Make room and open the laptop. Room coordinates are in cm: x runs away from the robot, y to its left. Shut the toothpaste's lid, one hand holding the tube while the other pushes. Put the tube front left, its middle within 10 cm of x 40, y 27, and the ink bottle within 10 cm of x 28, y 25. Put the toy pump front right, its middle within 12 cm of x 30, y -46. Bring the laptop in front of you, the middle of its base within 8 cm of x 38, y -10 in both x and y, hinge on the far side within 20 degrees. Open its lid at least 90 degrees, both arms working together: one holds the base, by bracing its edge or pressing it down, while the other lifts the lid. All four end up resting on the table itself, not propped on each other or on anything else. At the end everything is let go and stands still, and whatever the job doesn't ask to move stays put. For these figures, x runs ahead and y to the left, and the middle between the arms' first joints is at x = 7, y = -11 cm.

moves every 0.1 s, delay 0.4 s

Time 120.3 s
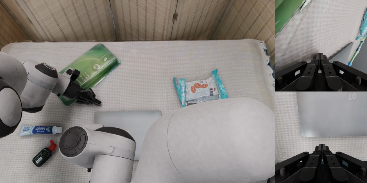C565 R461693266501600496600499500001e549557248 L447711330575563479565425510001e418575274

R500508488
R499508488
R499507490
R499506491
R499506491
R499506491
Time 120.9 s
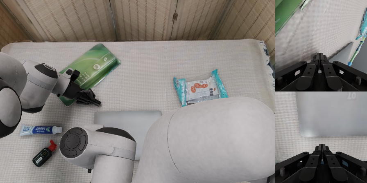C565 R461694265501600496600499500001e549557248 L447711330575563479565425510001e417575273

R499506491
R499506491
R499506491
R498505491
R498503494
R498501497
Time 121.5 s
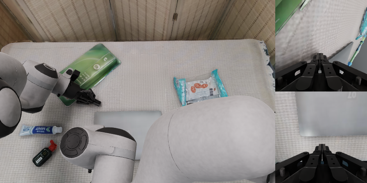C565 R461694265501600495600499500001e549557249 L447711330575562479565425510001e417575273

hold
hold
R499500502
hold
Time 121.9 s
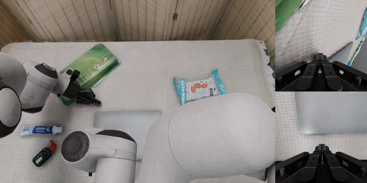C565 R461695262500600495600500500001e550558251 L447711330575563479565425510001e417575273

hold
hold
hold
hold
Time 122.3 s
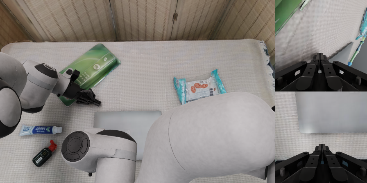C565 R461695262500600495600500500001e550558251 L447711330575563479565425510001e417575273

R502513498501499499499 L499500498
R504524496501498499499 L499500496
R504523496 L499500496
R503524495 L499499495
R501521497 L499498494
R499520499 L498498494501500501499
R498514499 L498498495
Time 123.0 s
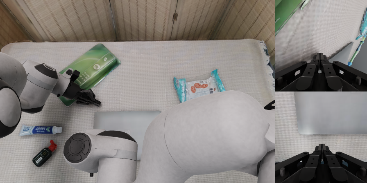C565 R461699262500600495600500501001e548559252 L447711330575562479565425510001e417575273

R497511501 L498498495
R495509504 L499498495
R495508506 L499498495
R494507506 L499498496501500500499
